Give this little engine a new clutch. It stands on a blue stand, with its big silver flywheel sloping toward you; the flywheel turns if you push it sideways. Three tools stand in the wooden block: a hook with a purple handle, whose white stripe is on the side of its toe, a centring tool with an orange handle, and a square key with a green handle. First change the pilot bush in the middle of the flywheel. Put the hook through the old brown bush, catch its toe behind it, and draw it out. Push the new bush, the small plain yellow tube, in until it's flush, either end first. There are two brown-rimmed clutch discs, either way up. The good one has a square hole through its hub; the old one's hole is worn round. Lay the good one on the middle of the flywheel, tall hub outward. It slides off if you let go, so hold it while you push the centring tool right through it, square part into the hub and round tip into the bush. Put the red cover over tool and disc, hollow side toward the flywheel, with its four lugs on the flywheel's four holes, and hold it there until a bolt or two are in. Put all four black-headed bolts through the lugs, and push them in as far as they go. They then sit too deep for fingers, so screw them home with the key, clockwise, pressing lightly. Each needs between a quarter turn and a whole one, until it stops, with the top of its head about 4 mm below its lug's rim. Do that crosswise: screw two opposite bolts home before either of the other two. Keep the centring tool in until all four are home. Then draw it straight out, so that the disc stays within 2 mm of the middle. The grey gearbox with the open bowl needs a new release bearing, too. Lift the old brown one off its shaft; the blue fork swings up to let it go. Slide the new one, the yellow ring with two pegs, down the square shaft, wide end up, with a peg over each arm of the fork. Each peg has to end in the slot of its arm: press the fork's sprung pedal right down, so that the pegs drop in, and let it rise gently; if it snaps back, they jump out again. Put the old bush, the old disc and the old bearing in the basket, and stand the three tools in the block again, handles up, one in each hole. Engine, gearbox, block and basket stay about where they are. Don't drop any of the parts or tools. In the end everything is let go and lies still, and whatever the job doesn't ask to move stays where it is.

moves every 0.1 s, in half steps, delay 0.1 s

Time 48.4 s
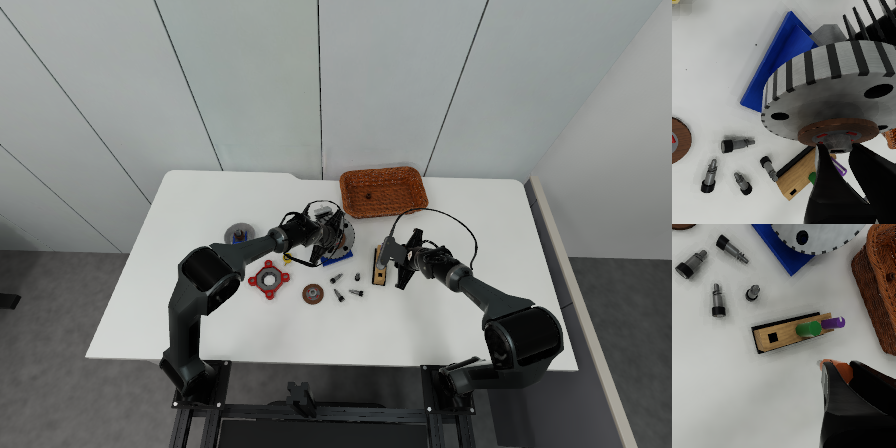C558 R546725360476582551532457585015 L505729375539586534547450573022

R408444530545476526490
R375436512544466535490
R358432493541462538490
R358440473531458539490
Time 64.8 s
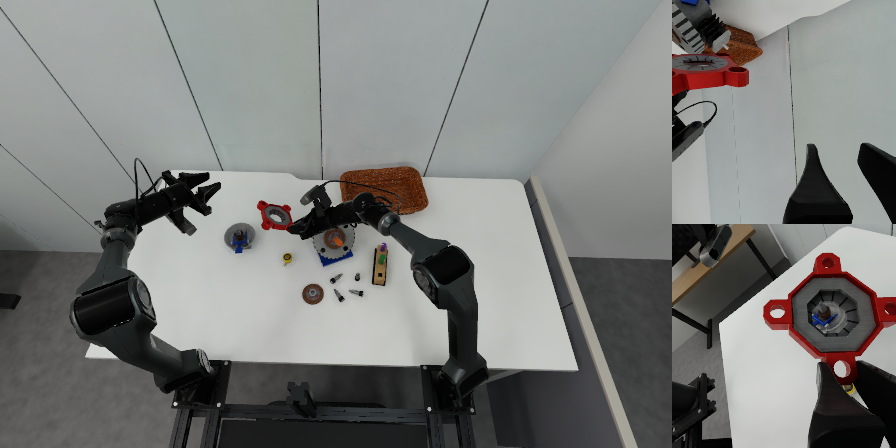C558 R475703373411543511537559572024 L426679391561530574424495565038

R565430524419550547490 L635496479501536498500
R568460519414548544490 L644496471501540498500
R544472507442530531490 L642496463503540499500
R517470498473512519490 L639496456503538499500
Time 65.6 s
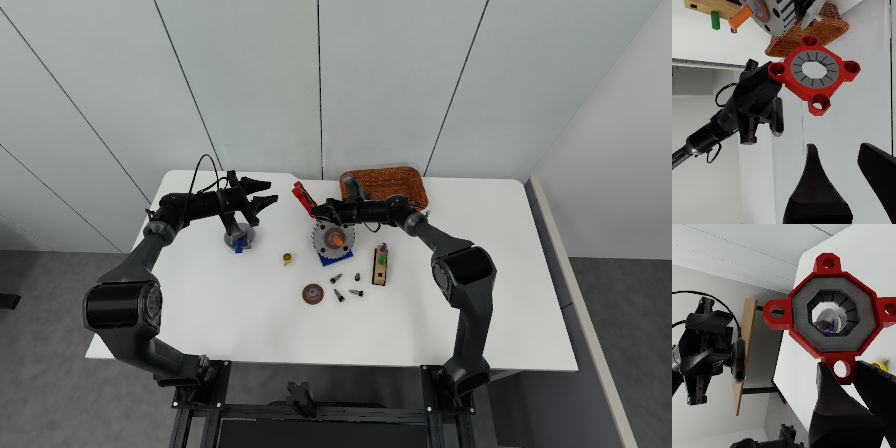C558 R487699379408531523536591522024 L466678381584528546453496588038

R493468489503496506490 L523512520
R495480493 L509508517
R496490495 L502504513
R498496499 L501502510
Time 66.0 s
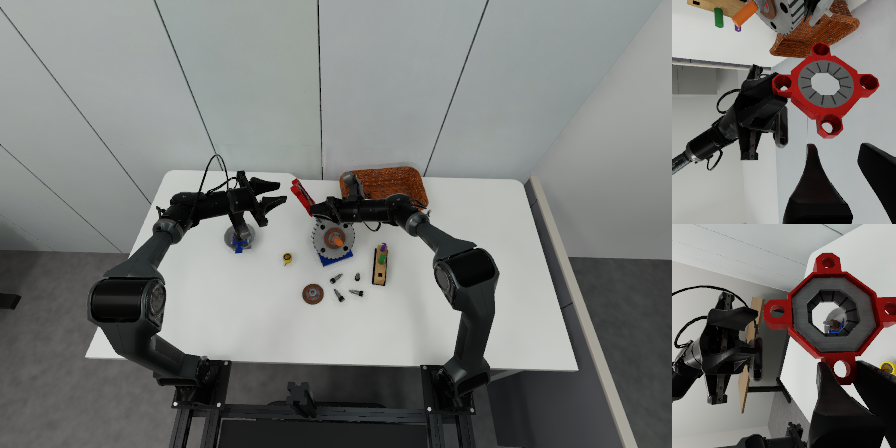C558 R486695377406528522533592523024 L469679382584528546453496588038

L501502510
L501502510
L500502507
L500502504
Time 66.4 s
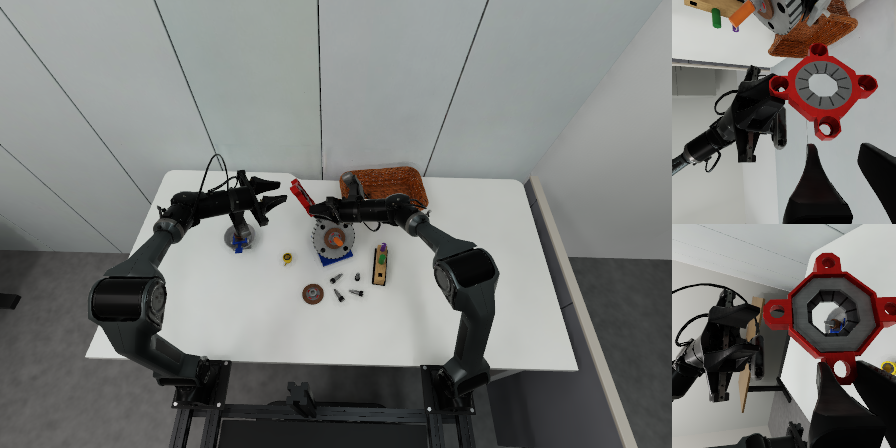C558 R486695377406528522533592523024 L469680383584528546453495588038

hold
hold
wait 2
L510508506498502499500
L519514511499504497500
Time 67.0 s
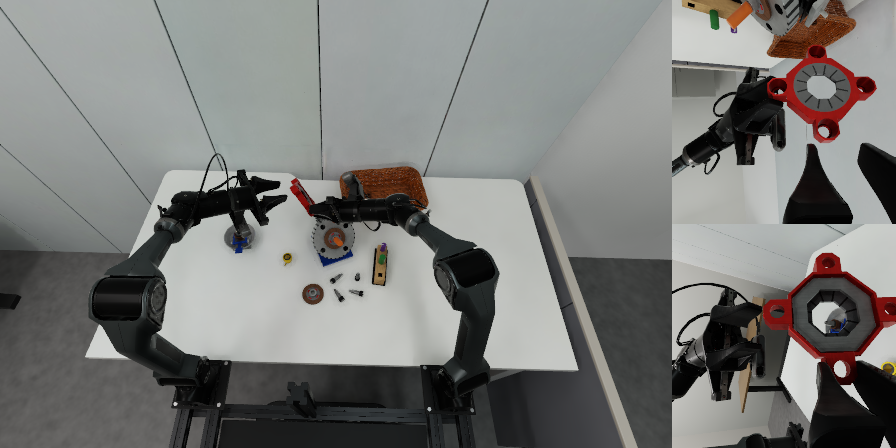C558 R486695378406528522533592523024 L469680383584528546453495588038

L528518516
L533516519
L530512515
L522508513
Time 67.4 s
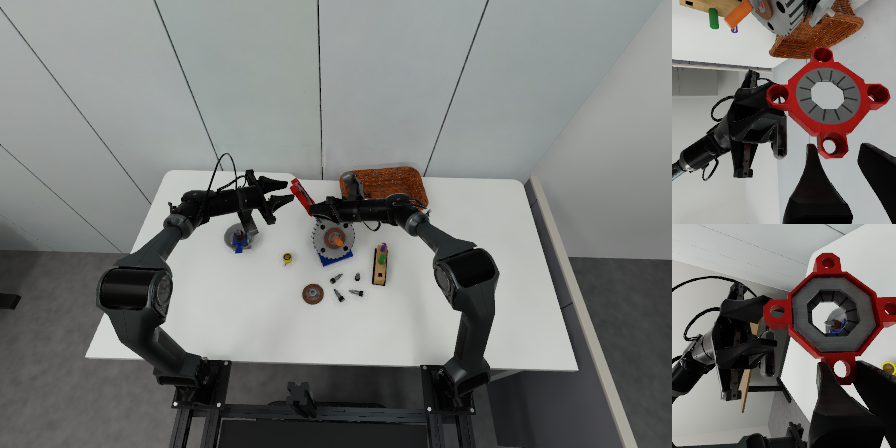C558 R486695378406528522533592523024 L475683386585528545455496589038

L510504506
L503500502
L500498500500500500462
L500498500500500500462
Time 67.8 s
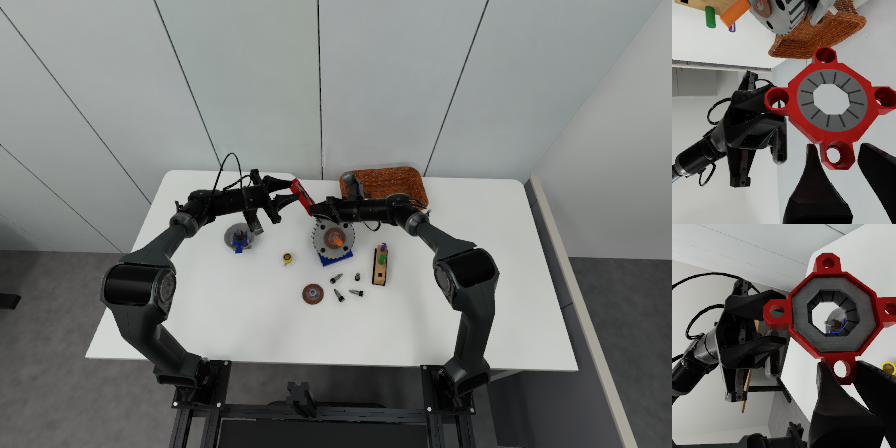C558 R486695378406528522533592523024 L476684387585528545454496589024

L500498500500500500477
L500500500500500500477
L500500500500500500477
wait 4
R500500500500500500516
R500500500500500500516
R500500500500500500513
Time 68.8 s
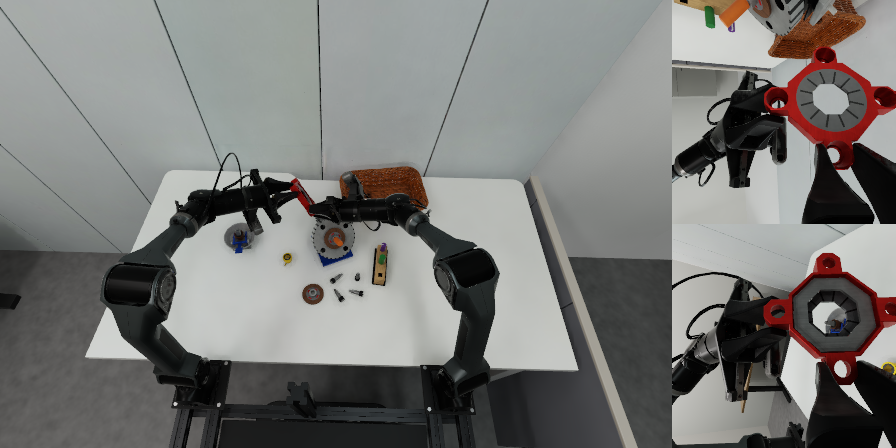C558 R486693378406527522532592524038 L476684387585528545454496589024

R500508500 L501496498
R500508500 L501496498
R500508500 L501496498
R533500491 L501496498
R565490485499500497500 L501496498
R576516477503502476500 L520508482526522522490
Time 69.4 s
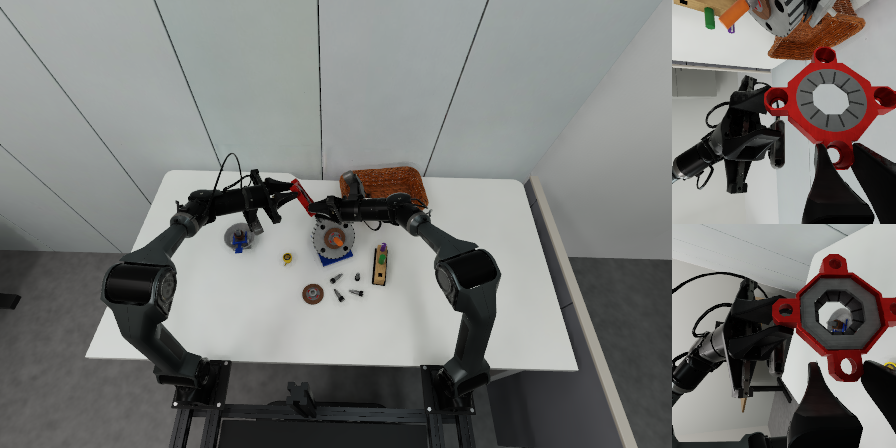C558 R489692376406527522532592524039 L476684387585528545454496589024

R571546474507504453500 L538522467551544544490
R561572471510506439500 L548530458572562556490
R557580473513508434500 L549536457578570557490
R555578474520508435500 L544538456580572556490
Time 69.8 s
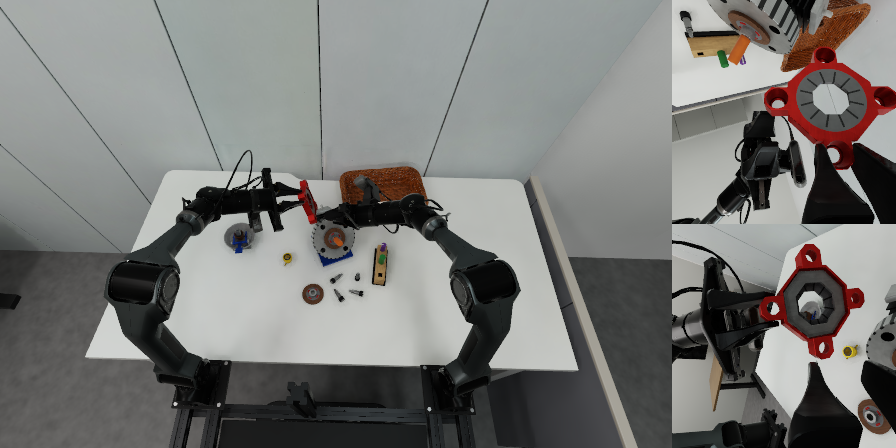C558 R500699372417549525555578529039 L483689382587539531486458590024

R554572476523506437500 L540540459580574554490
R554564476527504442500 L535538460581576552490
R554558479530502446500 L530538464580578549490
R552552479534498450500 L526538467579580547490
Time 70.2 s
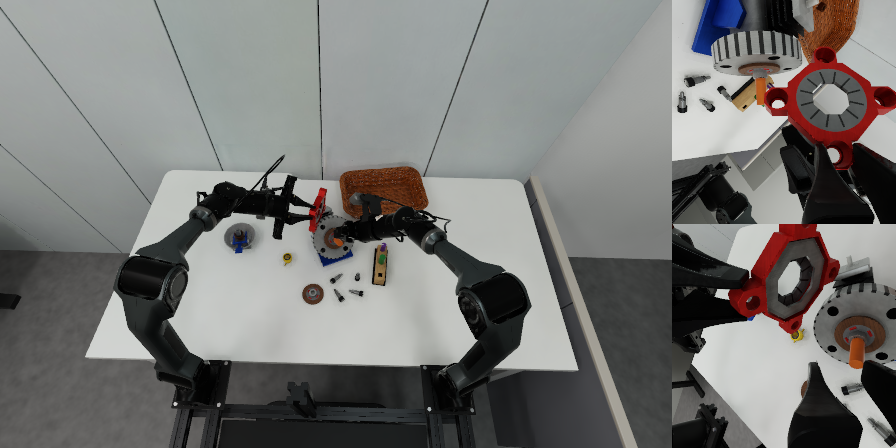C558 R507710365436570532576552538039 L489695375583554515537428558024

R549548480535494453500 L522538471580582545490
R544542480538488459500 L519536476580582542490
R540538479537486464500 L515534479578584541490
R535534479539482469500 L513530482577586538490
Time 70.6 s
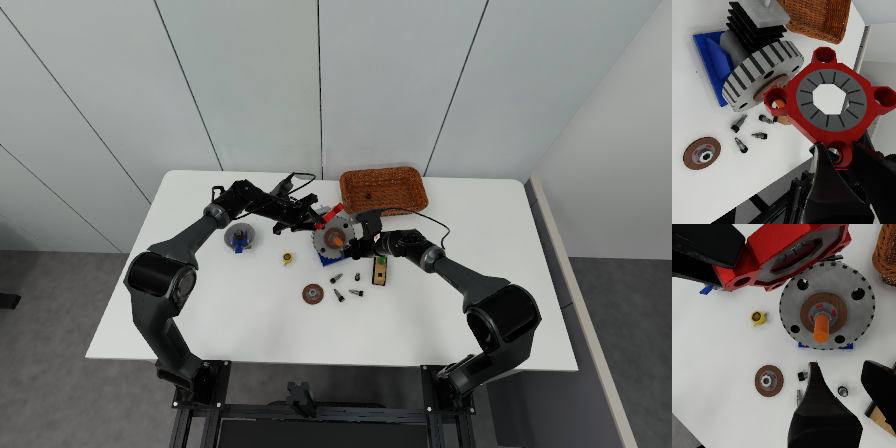C558 R515718360452577541583525551039 L492701370572569504569428499024

R531532479536480475500 L511530485575588537490
R527528478535476479496 L510528492574590536490
R523524476532472484500 L509526493574592536490
R520522474530472488500 L508522498572592535490
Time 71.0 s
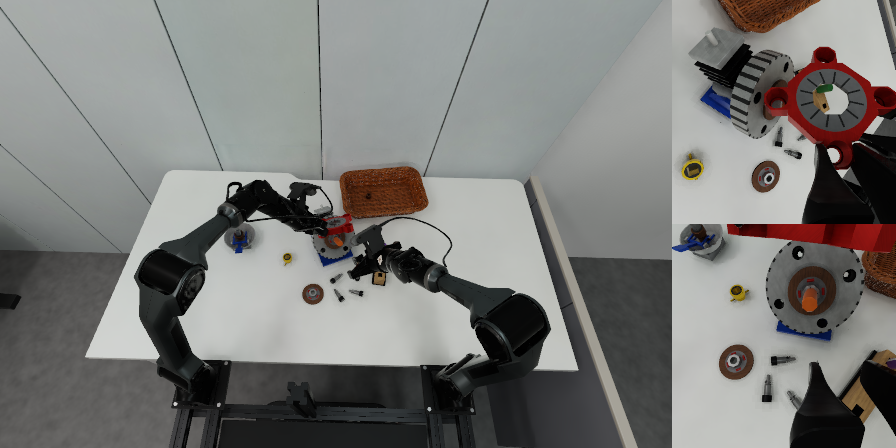C558 R521724355457576549577503563036 L494706367558581501565455439024

R519522476528472491500 L507522500570594534490
R517522475525470494500 L509518505568594535490
R517522475523470493500 L507514509566596534490
R513522473517470494500 L507510511563596535490
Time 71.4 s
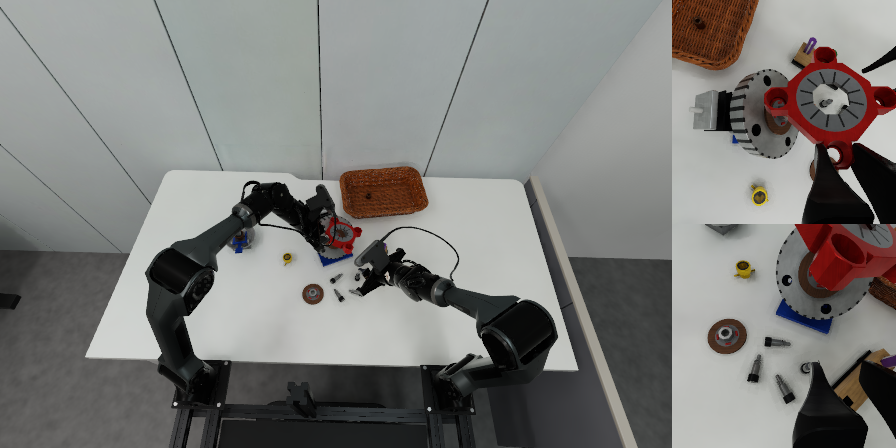C558 R525728350453573551566490575036 L496709367543590505524494403024

R511522474514470496500 L509508512562598536490
R509524473509474501500 L510506515559598537490
R506526471508472502500 L510504515559598537490
R504530470503472502500 L508504521553592536490
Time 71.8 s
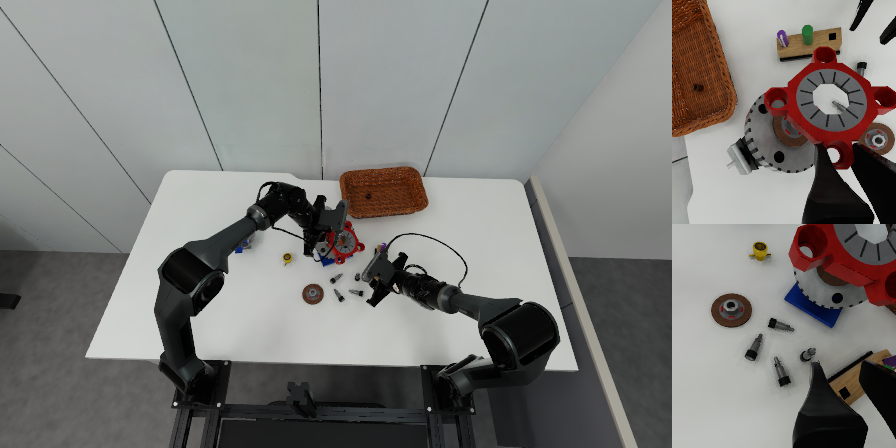C558 R528731347448571548554483583036 L498710368531594514466525409024

R503536472498474503500 L507504527550584534490
R501542470493474505495 L499516537532552521490
R499544469489474507495 L492528542517524510490
R498546471485474510500 L488536548508506502490
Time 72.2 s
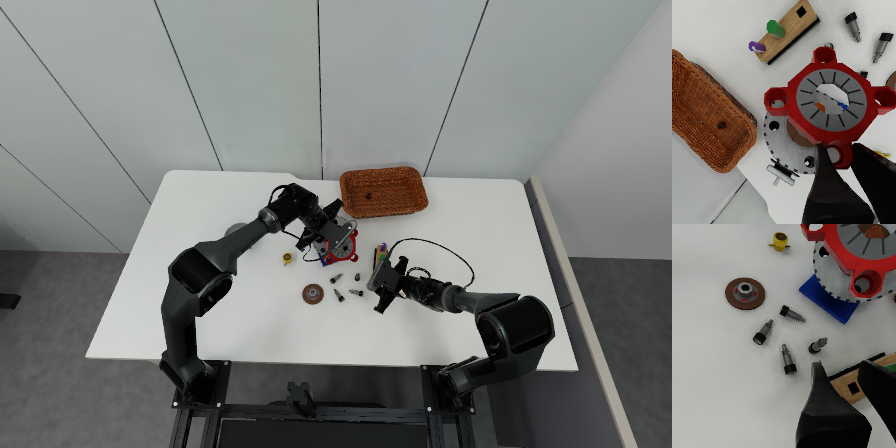C558 R530736344442570541543484589031 L499713371524595521432532434024

R497550470481474512500 L485536554505500499490
R495554474478474515500 L486526547506498497490
R493554480474474517500 L492516537505498496490
R480550486482482515500 L497508528505498496490
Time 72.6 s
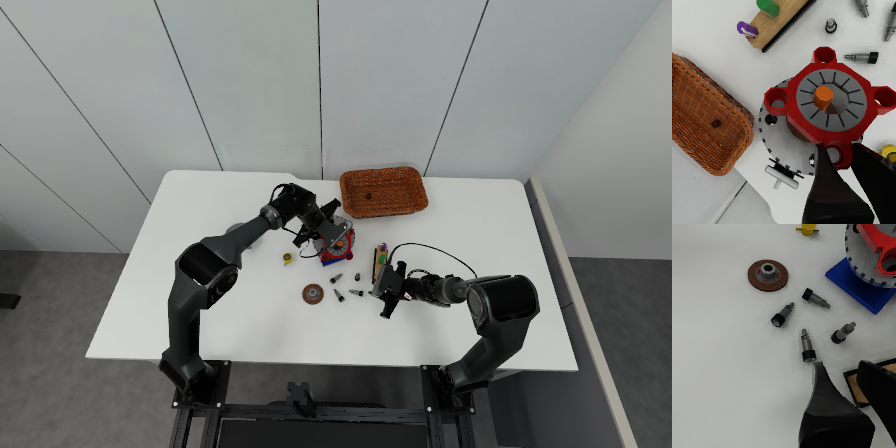C558 R530745341434571525531495595031 L496719377523595522431532435024

R468548488488488512500 L500506523505498496490
R473532491495496509500 L500502521505498496490
R481514493497498505500 L499500518505496496490
R488504493497498505500 L501498514505496496490
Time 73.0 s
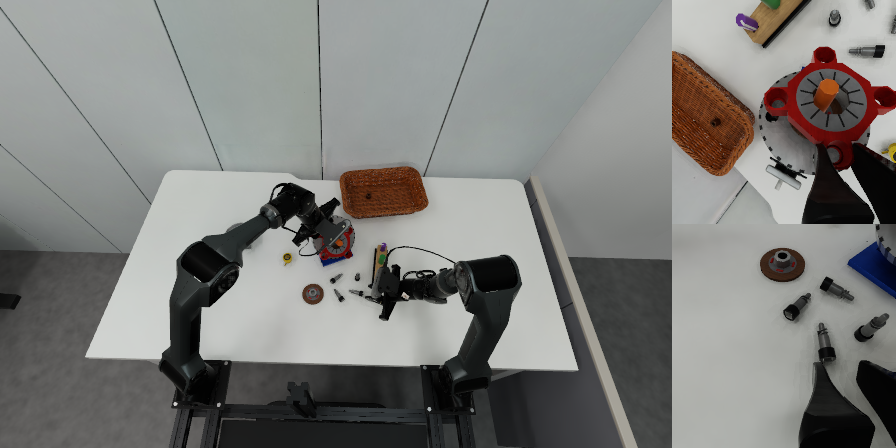C558 R528750340431570520527499596031 L496720378524595522431532435024

R491502492497498505500 L502498513
R491502492497498505500 L500498512
R492502490497498505500 L498498511
R492502493 L499500509
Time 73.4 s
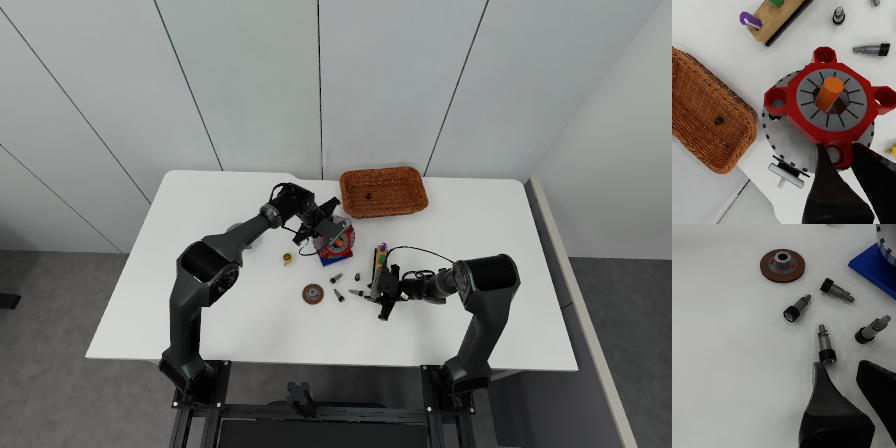C558 R527751340431569519527500596031 L496720379524594523432534435024

R494502494 L500500504
R498502496
hold
hold
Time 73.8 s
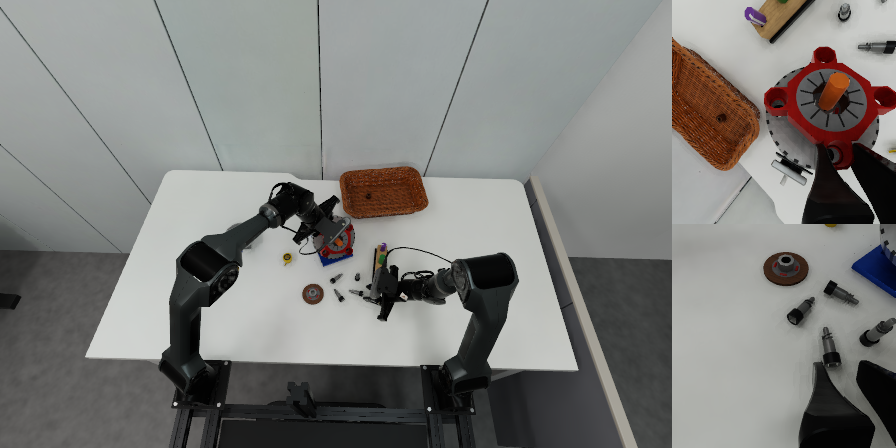C558 R527751340430569519527501596031 L496719380525594524433535435024

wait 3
R496510502 L499504502
R493520508500502500500 L500506504501502503490
R487524511 L500508507
R482522515 L499510509500502500490
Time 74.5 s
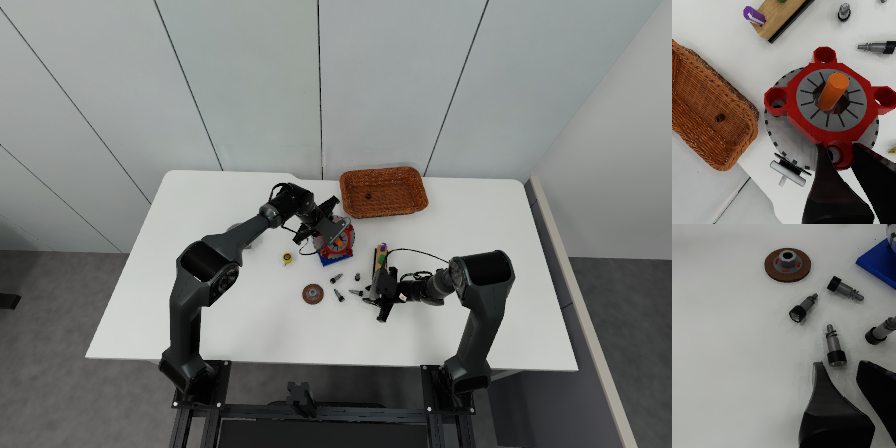C558 R526754339430569518527502596031 L496721379524594524433534434024

R485516514 L497508512
R491512511 L498506515
R498506508 L499504513
R499502506 L500502512
